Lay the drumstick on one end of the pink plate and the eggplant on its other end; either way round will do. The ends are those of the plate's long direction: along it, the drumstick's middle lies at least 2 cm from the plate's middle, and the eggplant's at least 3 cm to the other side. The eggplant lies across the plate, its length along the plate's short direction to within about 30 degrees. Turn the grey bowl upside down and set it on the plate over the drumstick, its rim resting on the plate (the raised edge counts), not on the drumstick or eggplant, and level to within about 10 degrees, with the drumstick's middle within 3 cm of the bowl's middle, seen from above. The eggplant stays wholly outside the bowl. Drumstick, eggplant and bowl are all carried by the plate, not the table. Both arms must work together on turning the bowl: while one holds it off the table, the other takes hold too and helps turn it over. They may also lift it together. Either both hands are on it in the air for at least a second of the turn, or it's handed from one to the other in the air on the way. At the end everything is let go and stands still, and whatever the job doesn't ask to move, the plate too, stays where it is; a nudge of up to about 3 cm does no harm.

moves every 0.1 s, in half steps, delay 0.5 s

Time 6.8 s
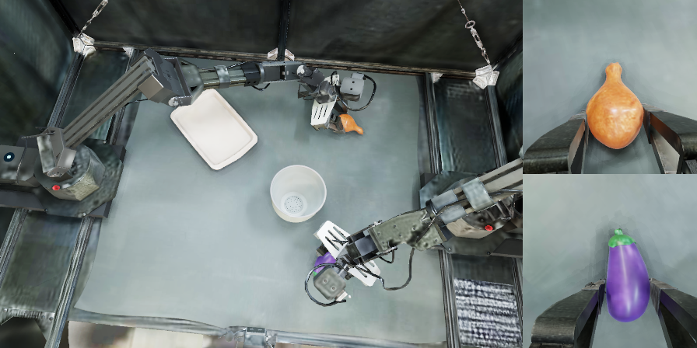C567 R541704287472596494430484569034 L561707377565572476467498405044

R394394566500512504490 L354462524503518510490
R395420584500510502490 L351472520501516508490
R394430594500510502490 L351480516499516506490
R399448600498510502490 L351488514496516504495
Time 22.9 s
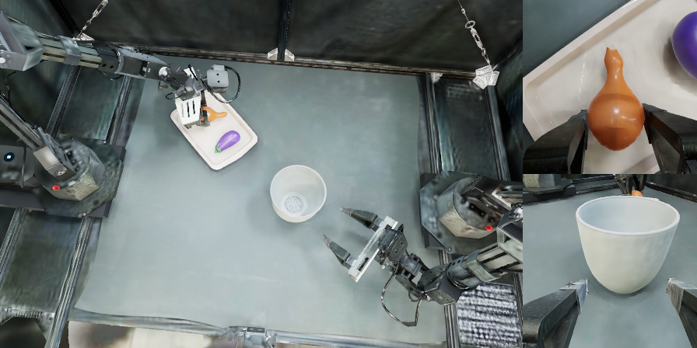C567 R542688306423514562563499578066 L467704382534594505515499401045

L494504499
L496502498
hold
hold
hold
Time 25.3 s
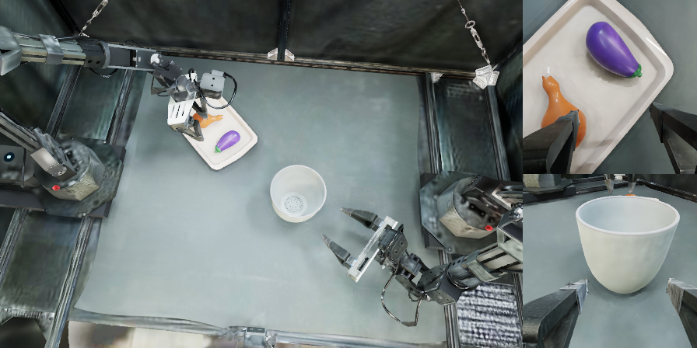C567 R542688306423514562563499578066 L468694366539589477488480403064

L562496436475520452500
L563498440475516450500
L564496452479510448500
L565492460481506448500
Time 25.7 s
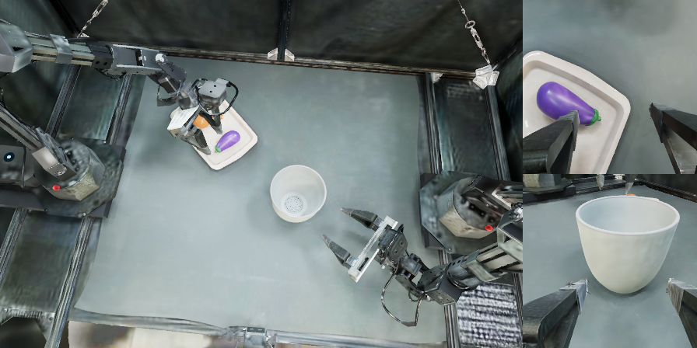C567 R542688306423514562563499578066 L477690354550574455462472412064

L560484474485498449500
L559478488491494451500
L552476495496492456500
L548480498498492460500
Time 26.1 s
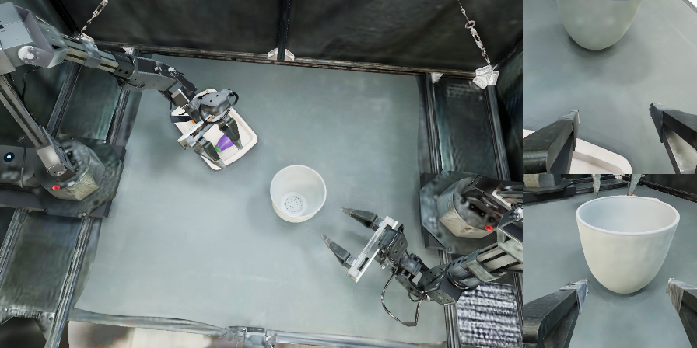C567 R542688306423514562563499578066 L489690344562550440442477422064

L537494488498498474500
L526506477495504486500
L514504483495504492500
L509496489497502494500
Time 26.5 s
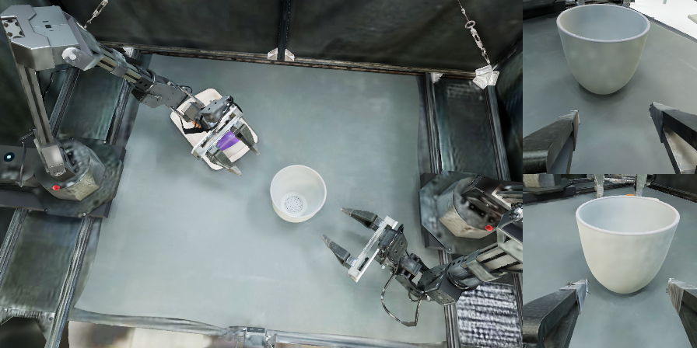C567 R542688306423514562563499578066 L499688340574526438438491422064

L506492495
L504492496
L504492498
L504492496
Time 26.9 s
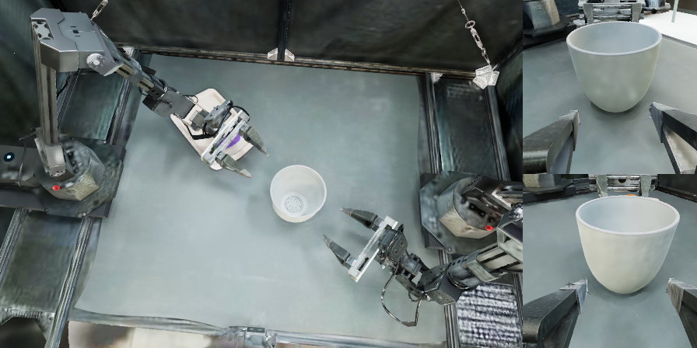C567 R542688306423514562563499578066 L504689339578516439439498421064

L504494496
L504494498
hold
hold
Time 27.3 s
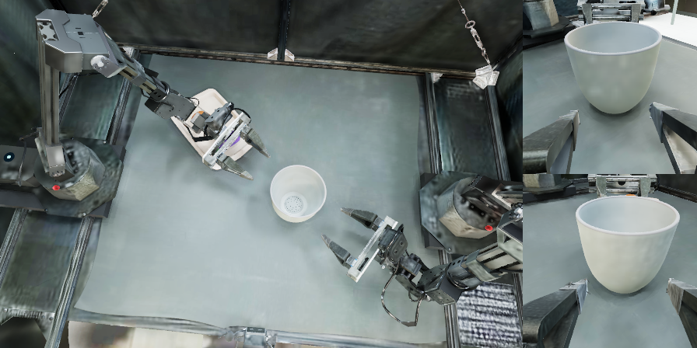C567 R542688306423514562563499578066 L505690338578515439439498421064

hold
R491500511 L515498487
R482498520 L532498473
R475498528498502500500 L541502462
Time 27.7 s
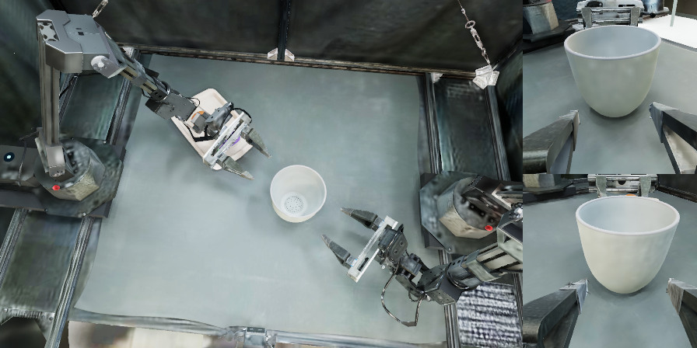C567 R542688306423514562563499578066 L505689338578514439439499421064

R475498530 L543502462
R484496520 L530502477
R481496516 L525502484
R477494516 L523502488
R480494520498502502500 L518500482500502500500
R486492517 L512498475
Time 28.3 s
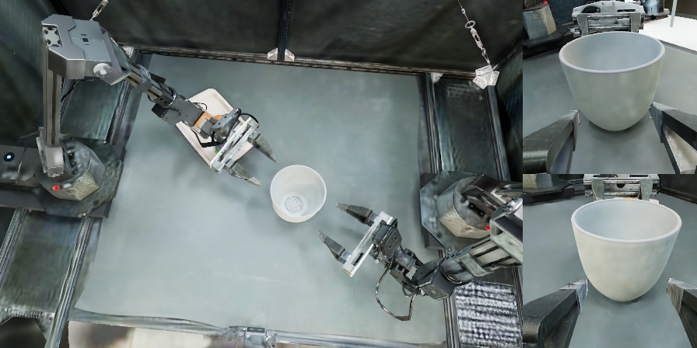C567 R539688309423514563563499577066 L510688333578513439438500422064

R489492511498504502500 L508496479498504500500
R491492511498504504500 L506496481
R491492515496506504500 L506494475
R490492519498508504500 L507494471500506498500
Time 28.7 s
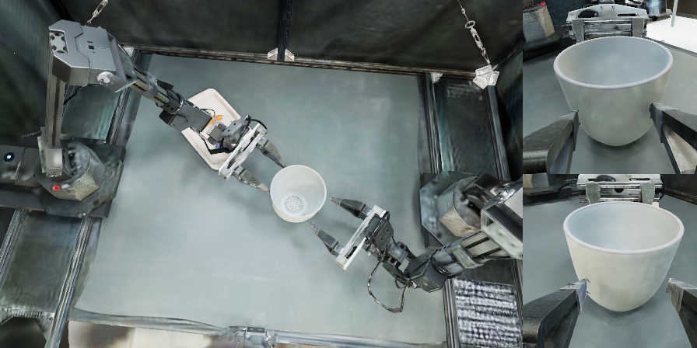C567 R536688313424514563564498577066 L515688330578513438438500422064

R490492523498508504500 L509492467500506498500
R488492527498510504500 L510490461500508498500
R489492529496510504500 L508490459500508498500
R491492529498512504500 L506492459498508498500
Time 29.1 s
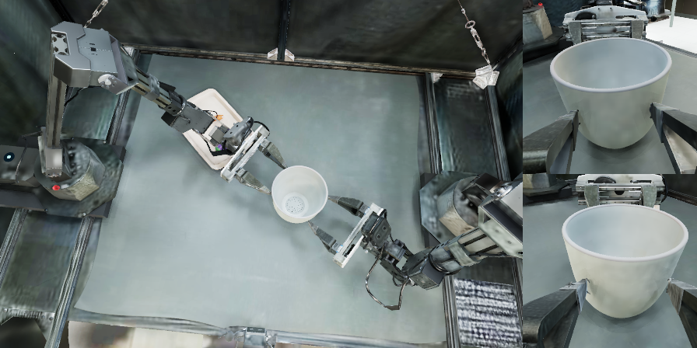C567 R536688313423514562563498578066 L516688329577513438438500422064

R491492529496512504500 L508490461498508498500
R491492529496512504500 L506492459500508498500
R491492529498512504500 L506490461500508498500
R491492529498512504500 L506490461498508498500
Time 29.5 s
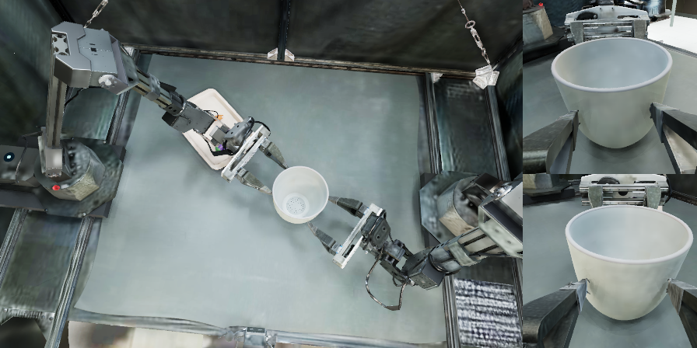C567 R535688313422514561562498579066 L516688329577513438438501422064

R491492529496512504500 L506490461498508498500
R491492529496512504500 L506490461500508498500
R491492529496512504500 L506492461500508498500
R491472533498512504500 L505470463498508498500
R491452535498512504500 L503450466498508498500
R486436543492512517500 L496430474488508501500
R483430554486514525500 L491416485478508502500
R477438556479514534500 L487422489471506507500
R477446554473514539500 L485432487465506511500
R477458554471516539500 L485444487461506516500
R475462553471516537500 L485450485461506518500
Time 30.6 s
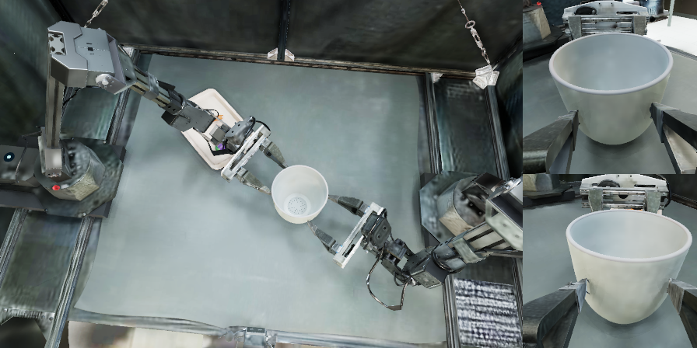C567 R535685313422514562562498578066 L516686328577514437437498422064

R473464551471516537500 L485458485464506519500
R469466551469518537500 L483462486464506519500
R469470555470518539500 L481468488464506521500
R469474557470520539500 L481470488464506521500
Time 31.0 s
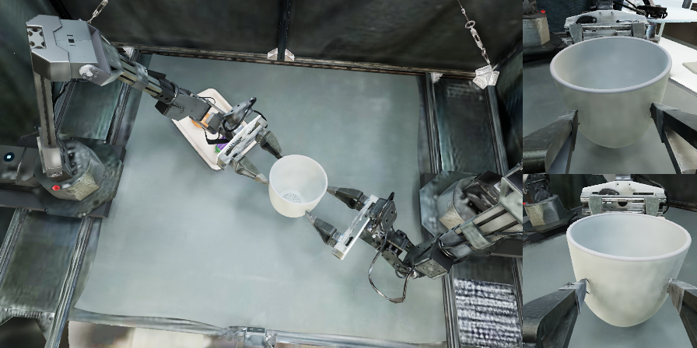C567 R532677316421509561562519576067 L513678331575509435438478425065

R469478559471520539500 L479474490466504521500
R468482561473520537500 L477478490466504521500
R468482565473522537500 L477480490466504521500
R468480565473522537500 L475484490466504523500
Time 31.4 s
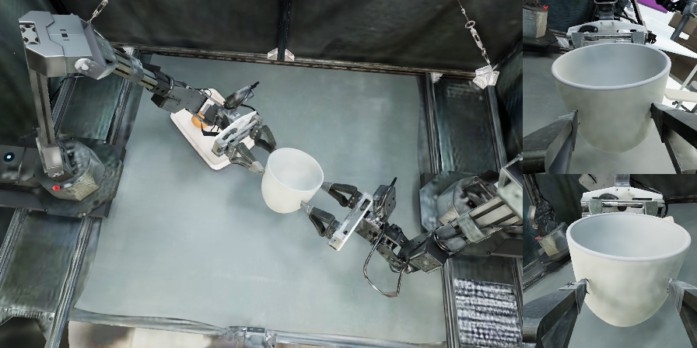C567 R528673318422505562558544569067 L510674334575503434443453433065

R466480567473522537500 L473486490466504523500
R466480569473522537500 L471488487466506525500
R467480571473524537500 L469492487468504525500
R467480573473526537500 L469494487468504525500
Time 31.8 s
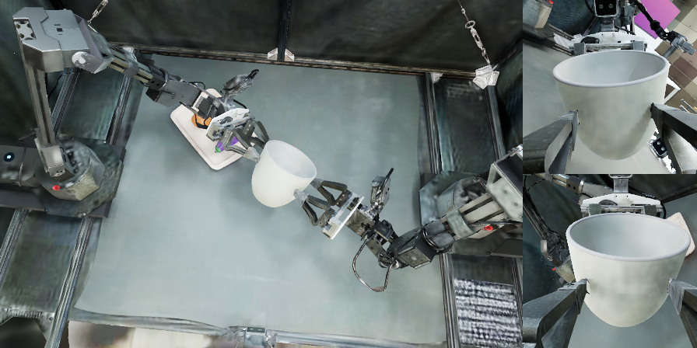C567 R524671322425500566549568555067 L506670338576499435452431446065

R467482575473528537500 L467494487468502525500
R467482575473528537500 L467494489468502525500
R467484577473528535500 L465498487470500527500
R467484579473526535500 L467496489470500527500
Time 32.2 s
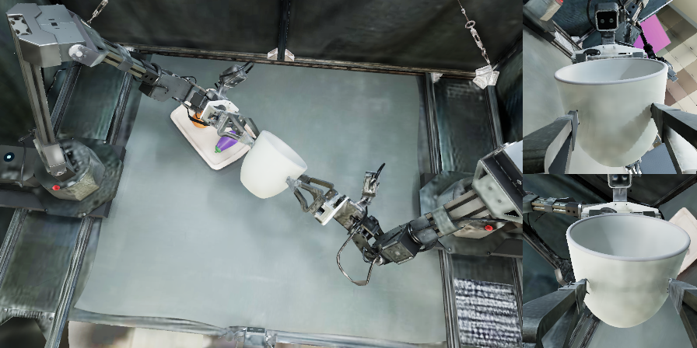C567 R519669326429498570536585539067 L502669343579495438465414462065

R467484577473526535500 L467498489471500529500
R465484578471526535500 L465498491471500529500
R465484580471524533500 L465500491473500531500
R463484582471524533500 L465500493473498531500
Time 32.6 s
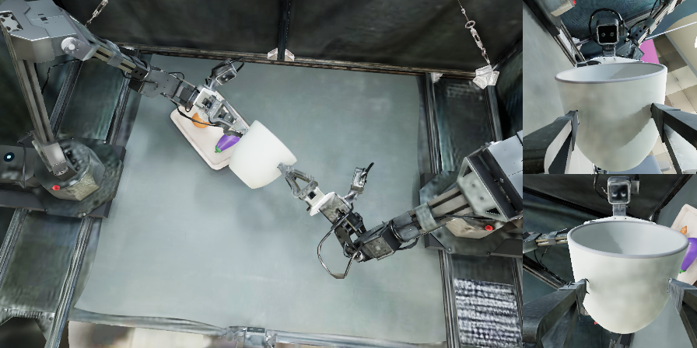C567 R514668331437497577520596521067 L497668348583495444481404480065

R463484580471522533500 L467502495473498533500
R461484580469522531500 L467504495473498533500
R463482580469522531500 L467506493475498532500
R464482584469522531500 L467508493475498534500
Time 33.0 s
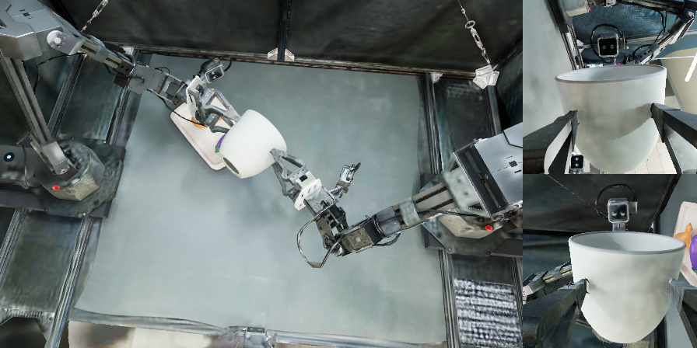C567 R508667338446500584503600502067 L491668354587499450499400499065

R465482582469520529500 L469510495477500534500
R466482586469520529500 L469510495477500534500
R466482586467518529500 L472508497477500536500
R466480586467518529500 L474506498477500536500
